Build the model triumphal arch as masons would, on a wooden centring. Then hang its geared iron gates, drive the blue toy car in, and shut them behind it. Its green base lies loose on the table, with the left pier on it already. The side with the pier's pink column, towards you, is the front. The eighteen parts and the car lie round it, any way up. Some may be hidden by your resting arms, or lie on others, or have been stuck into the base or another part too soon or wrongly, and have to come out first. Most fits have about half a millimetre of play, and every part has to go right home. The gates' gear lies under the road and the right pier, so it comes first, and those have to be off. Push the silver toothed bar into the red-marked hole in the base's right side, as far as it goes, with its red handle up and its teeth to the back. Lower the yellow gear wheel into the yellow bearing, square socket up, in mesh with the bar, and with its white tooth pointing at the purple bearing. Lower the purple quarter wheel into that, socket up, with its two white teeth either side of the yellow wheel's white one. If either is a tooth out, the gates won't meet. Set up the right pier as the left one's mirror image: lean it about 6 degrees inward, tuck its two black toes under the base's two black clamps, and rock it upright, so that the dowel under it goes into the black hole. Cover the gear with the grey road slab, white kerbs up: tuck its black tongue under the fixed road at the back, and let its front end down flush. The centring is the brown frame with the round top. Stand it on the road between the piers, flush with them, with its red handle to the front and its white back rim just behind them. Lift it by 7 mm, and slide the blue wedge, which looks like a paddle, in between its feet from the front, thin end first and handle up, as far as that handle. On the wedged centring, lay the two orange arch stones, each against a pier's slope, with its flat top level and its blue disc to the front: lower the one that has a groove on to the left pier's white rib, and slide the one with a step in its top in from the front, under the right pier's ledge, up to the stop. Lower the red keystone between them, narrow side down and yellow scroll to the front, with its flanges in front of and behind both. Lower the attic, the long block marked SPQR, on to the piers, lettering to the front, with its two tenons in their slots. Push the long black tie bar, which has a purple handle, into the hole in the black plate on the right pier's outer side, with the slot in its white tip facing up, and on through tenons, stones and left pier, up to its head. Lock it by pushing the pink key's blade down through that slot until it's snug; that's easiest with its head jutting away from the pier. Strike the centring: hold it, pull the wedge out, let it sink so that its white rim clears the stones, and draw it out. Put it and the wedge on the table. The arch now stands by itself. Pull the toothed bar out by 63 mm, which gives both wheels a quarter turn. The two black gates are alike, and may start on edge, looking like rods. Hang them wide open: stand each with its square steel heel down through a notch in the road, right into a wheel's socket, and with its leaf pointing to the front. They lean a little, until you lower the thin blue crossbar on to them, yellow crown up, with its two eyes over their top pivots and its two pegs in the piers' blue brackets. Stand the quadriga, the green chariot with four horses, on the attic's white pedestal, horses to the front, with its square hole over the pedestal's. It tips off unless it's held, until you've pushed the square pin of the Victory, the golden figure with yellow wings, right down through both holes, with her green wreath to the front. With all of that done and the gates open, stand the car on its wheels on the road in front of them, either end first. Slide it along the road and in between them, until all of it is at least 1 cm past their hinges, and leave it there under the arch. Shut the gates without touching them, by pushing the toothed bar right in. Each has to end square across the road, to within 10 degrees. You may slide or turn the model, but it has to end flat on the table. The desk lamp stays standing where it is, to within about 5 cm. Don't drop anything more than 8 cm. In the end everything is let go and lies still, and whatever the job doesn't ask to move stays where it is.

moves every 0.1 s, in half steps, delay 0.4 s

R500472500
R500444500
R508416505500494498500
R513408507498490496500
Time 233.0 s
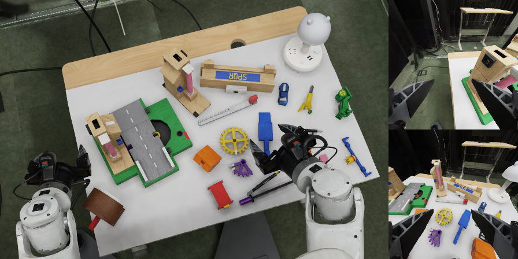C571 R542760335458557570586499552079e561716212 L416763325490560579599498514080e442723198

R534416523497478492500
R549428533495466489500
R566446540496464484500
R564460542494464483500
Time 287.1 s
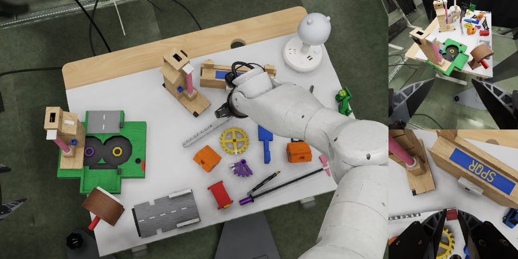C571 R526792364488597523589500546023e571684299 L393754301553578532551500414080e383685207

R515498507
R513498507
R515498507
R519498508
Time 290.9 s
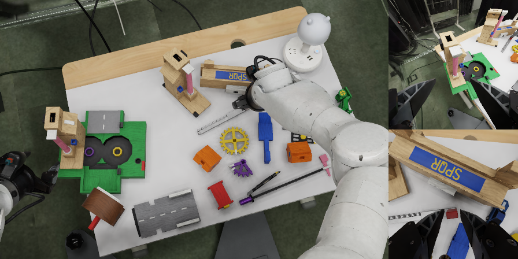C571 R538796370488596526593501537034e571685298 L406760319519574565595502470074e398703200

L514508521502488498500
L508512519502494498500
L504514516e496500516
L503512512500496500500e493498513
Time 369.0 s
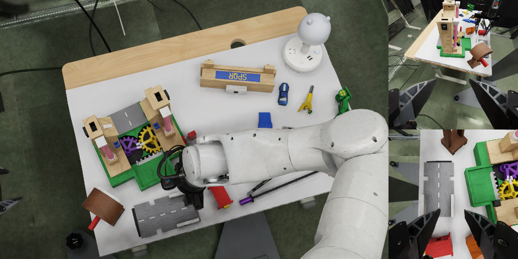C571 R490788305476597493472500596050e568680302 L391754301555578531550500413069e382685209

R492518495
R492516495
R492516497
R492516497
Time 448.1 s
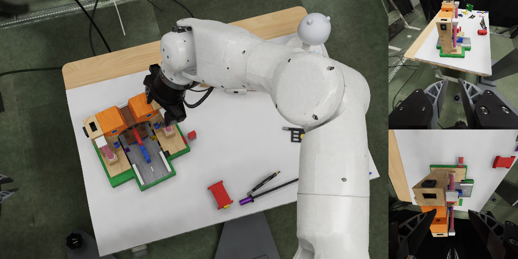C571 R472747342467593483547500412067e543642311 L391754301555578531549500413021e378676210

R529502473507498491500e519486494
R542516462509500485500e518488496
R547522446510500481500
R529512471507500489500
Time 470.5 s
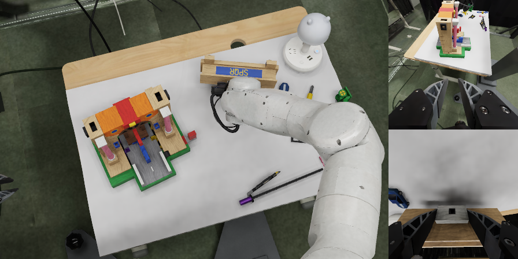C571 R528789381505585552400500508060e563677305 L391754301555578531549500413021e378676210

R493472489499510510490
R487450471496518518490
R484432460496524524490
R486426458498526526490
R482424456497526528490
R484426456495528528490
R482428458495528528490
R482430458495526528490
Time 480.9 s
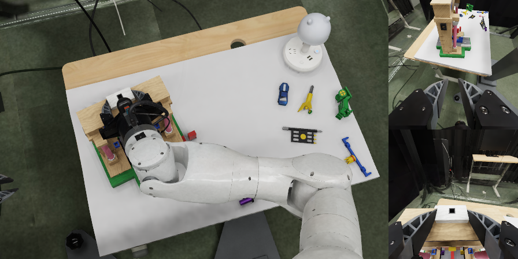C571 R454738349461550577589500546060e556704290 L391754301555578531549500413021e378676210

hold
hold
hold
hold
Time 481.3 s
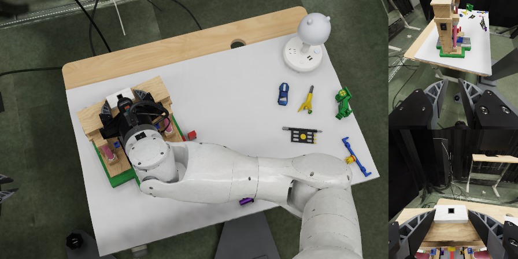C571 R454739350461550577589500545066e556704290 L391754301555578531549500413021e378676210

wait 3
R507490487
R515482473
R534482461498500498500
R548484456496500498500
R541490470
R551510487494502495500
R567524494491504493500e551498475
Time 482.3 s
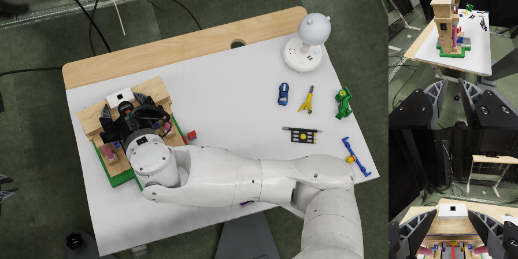C571 R455736346460550577589500546066e558704289 L391754301555578531549500413021e378676210

R577530497489504493500e561494470
R555528493490502495500
R559528496492502495494
R567528494490502495494
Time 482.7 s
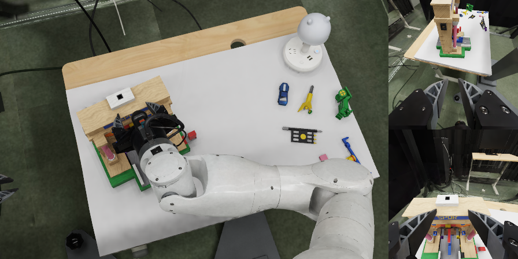C571 R464735340461553575589500546066e566703286 L391754301555578531549500413021e378676210

R579532495489502493500
R556522499492502495500
R558522499493502493500
R565524494490502495500
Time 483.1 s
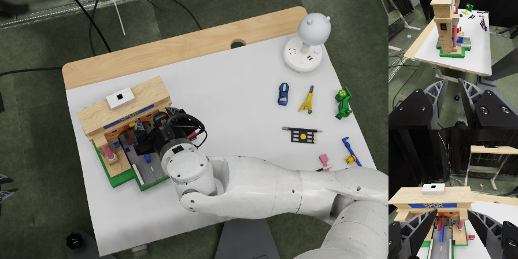C571 R475740339463559572589501545062e576701282 L391754301555578531549500413021e378676210

R579528497491502493500e553470469
R560522498493502493500e536480475
R561528494493502493495
R565528492490502495495
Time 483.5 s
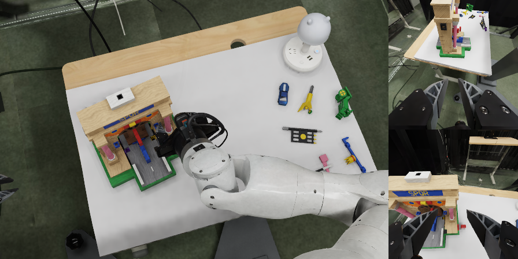C571 R488745337465565568590501544060e586696279 L391754301555578531549500413021e378676210

R579530495489504493500
R558520498493502493500
R558520498493502493500
R565524494490502495500
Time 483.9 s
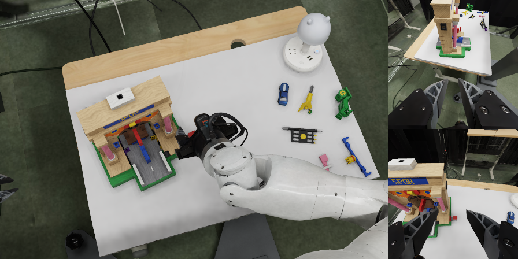C571 R498749336467569564590501544057e593691275 L391754301555578531549500413021e378676210

R579528497491502493500
R562522500495502493500
R562520500493504493495
R567524494490502495495
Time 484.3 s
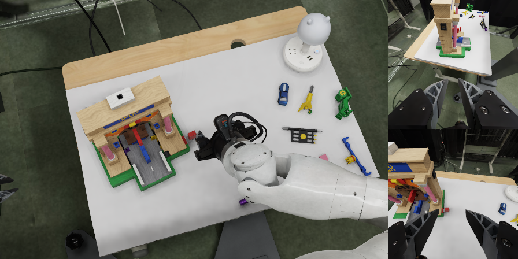C571 R509754335470574560590501543056e599684272 L391754301555578531549500413021e378676210

R581528498491502493500
R562522498493504493500
R560522498493504493500
R565524494490502495500
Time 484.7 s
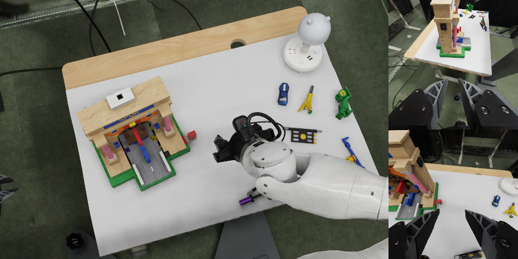C571 R520758334472578556590502543052e603676269 L391754301555578531549500413021e378676210

R581528496491502493500
R560520498493502493500
R560522498493502493500
R565524494490502495500
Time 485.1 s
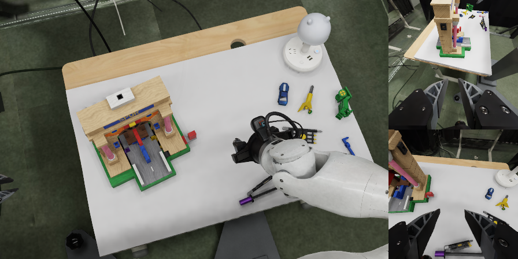C571 R534763333475583550591502542051e607669267 L391754301555578531549500413021e378676210

R581528494491504491500
R560520498493502493500
R559520496492502495500
R567524496490502495500
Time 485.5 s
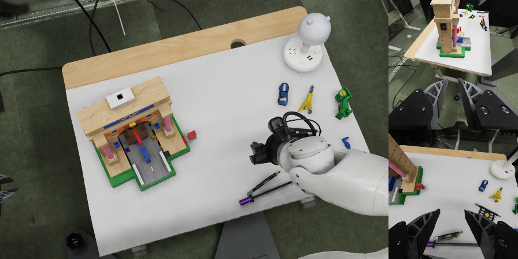C571 R545768332478586545591502542051e608664265 L391754301555578531549500413021e378676210

R579528493489502493500
R558518498493502493500
R558518498493502493500
R563524494490502495500
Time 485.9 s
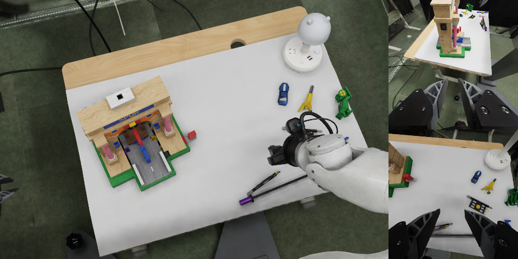C571 R555772331480589541591502541051e609661265 L391754301555578531549500413021e378676210

R579528493491502493500
R557520495495502493500
R557520495493502493500
R559522494490502495500
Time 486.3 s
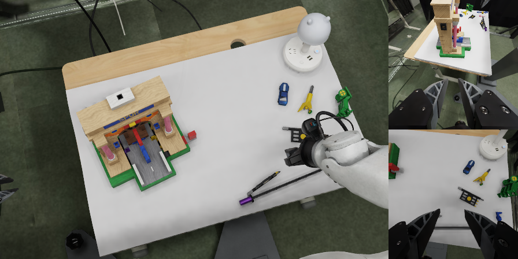C571 R567776330483592535592501540051e609660264 L391754301555578531549500413021e378676210

R561522496492502495500
R547520496494502497500
R528514497
R518518500496502498500
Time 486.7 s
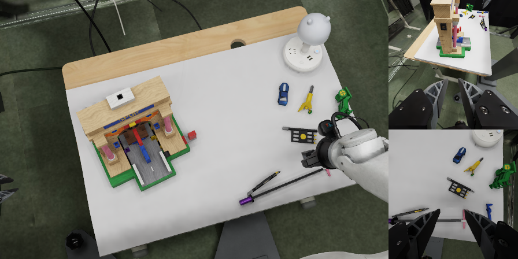C571 R579781329487595530592500540051e609660264 L391754301555578531549500413021e378676210

R512522501
R508520505
R506516505498500500500
R506514503
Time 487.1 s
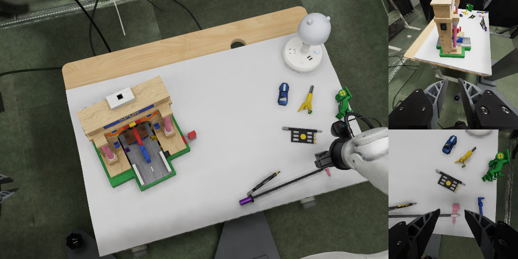C571 R587785328489596526592500539051e609662264 L391754301555578531549500413021e378676210

R504512502
R504512502e499518494
R506512503e499520494
R509522485494502497500
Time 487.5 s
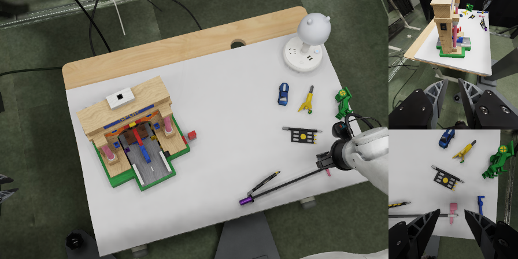C571 R589788328490596525592500539051e608665265 L391754301555578531549500413021e378676210

R505518484494500497500
hold
hold
hold
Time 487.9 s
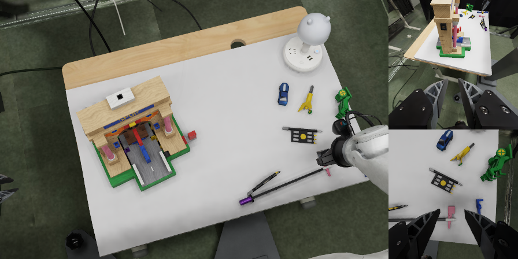C571 R590789330490596525592500539051e608667264 L391754301555578531549500413021e378676210

hold
R499514506500502500483
R497528508500502500483
R494522503500500502490
R492520503
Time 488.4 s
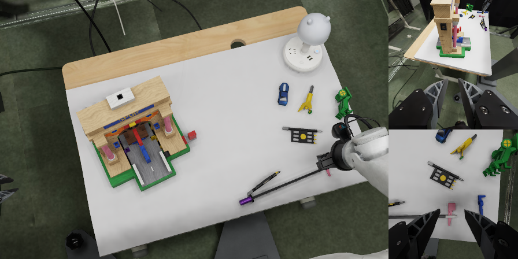C571 R590791328490597524592500539051e608669264 L391754301555578531549500413021e378676210

R498522504
R496522504
R496518502
R496514504
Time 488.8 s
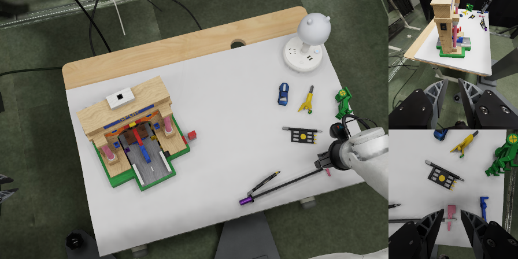C571 R590794330490596524592500538034e607672265 L391754301555578531549500413021e378676210

R496514502
R498512502
R498512502
R498512502
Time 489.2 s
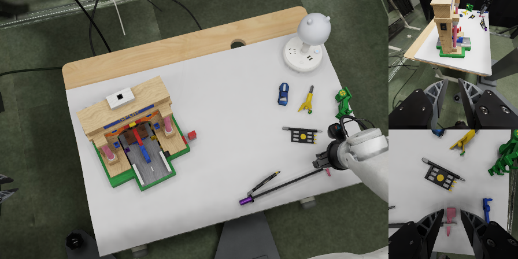C571 R589798331490596524592500538034e605676265 L391754301555578531549500413021e378676210

R498510502
R498504500500500500466
R498500500500500500466
R500500500500500500480
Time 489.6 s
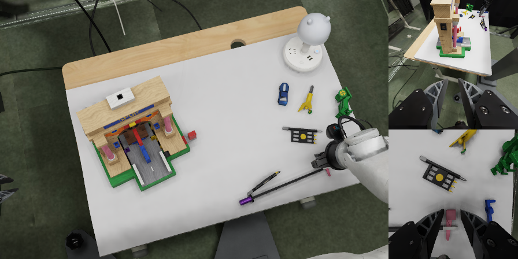C571 R589800331490596524592500538034e604678265 L391754301555578531549500413021e378676210

R502500500500500500482
R502500500500500500482
R500500500500500498482
hold
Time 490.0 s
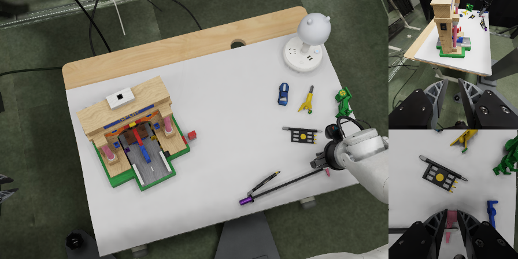C571 R589801331490596524592500539019e604679266 L391754301555578531549500413021e378676210

hold
hold
hold
R498502504
R497502510
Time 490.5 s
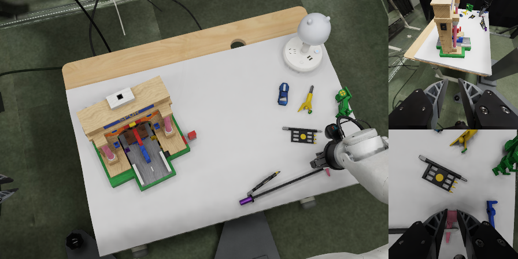C571 R589801331490596524592499539019e604679266 L391754301555578531549500413021e378676210

R495500516
R492500519
R490500521
R490500519
R491500515
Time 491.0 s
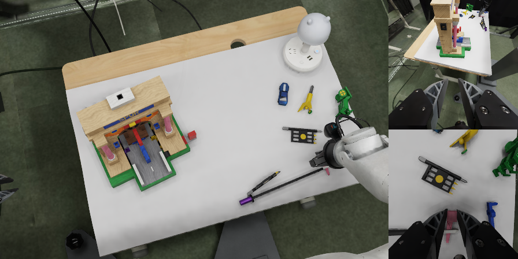C571 R588801333491597524592499539019e603680266 L391754301555578531549500413021e378676210

R493500509
R495500510
R495500510
R495500512
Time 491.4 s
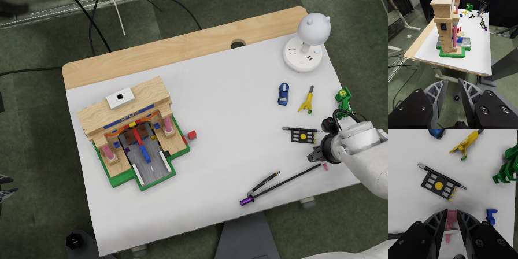C571 R587801336491597524592499539019e602682267 L391754301555578531549500413021e378676210

R493500513
R495500510
R498500504
hold
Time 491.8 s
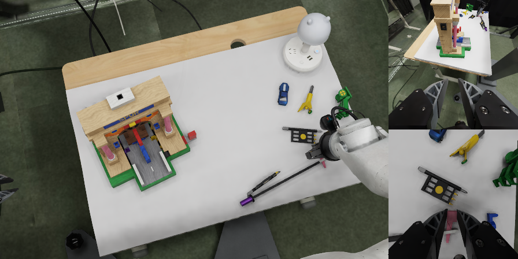C571 R586801338491597524592499539019e601683268 L391754301555578531549500413021e378676210

hold
hold
R505500492 L526506498
R507500487 L553514497
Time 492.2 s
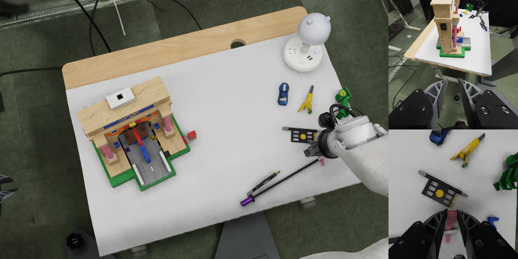C571 R585801339491597524592499539019e601683269 L391754301555578531549500413021e379676210

R510500483 L571518493500504498507
R509500485 L573520491498504498507
R509500485 L575520493
R507500491 L549512495
R507500491 L549514493500504498500
R507500489 L559516496
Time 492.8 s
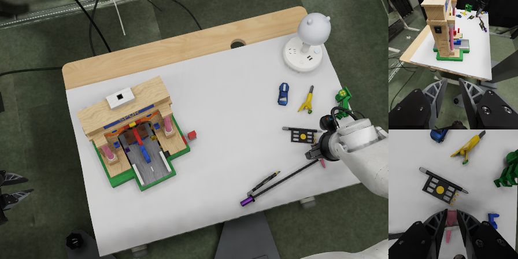C571 R586801337490596524592500539019e602683268 L402757301555578531548500412028e379676209

R507500487 L577520493
R507500491 L551514495
R507500491 L551514493500504498508
R507500489 L561516496502502498508
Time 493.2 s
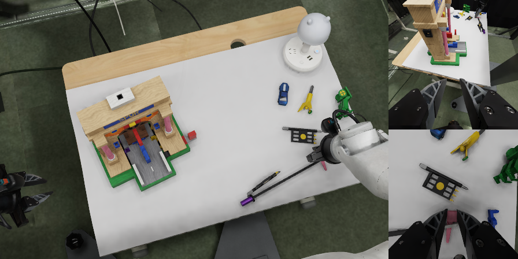C571 R587801335490596524592500539019e602682267 L412759300555577531548501412028e379677208

R507500487 L579518493500504496505
R507500491 L549514493
R505500494 L549512495500502498505
R504500496 L561516496
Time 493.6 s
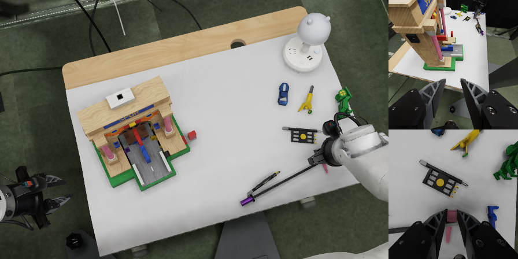C571 R588801333490596524592500539019e603681266 L423762300556577531547501412033e380680208

L581518492e520540504
L551512495e516530502
L549510497500502498500
L558514499502502498500
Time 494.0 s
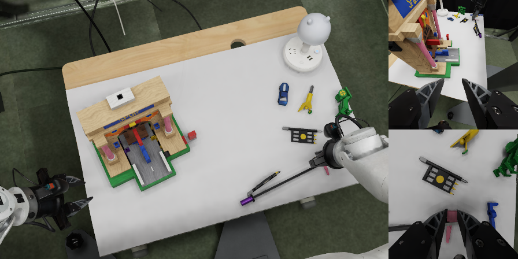C571 R588801332490596524592499539019e604680266 L434765299557576530546501411039e382683209

L579518493
L549512493
L551512495498504498508
L560516498500504500508
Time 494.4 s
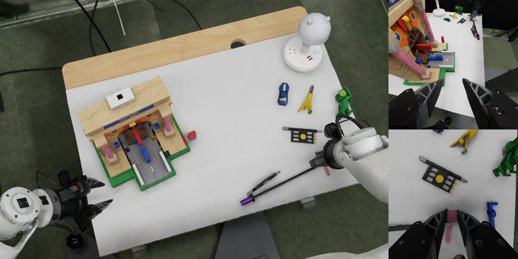C571 R588801332490597524592499539019e604680266 L447768299558576530545501411040e385690210

L577518495500502498505
L549510497
L549510495500502498500
L558516498
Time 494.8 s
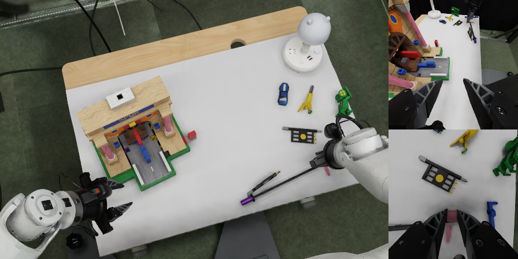C571 R589801332490597524592499539019e604680266 L457771298559575529544500410046e388695212

L577518491500504498500
L549512493
L547514496
L558518498
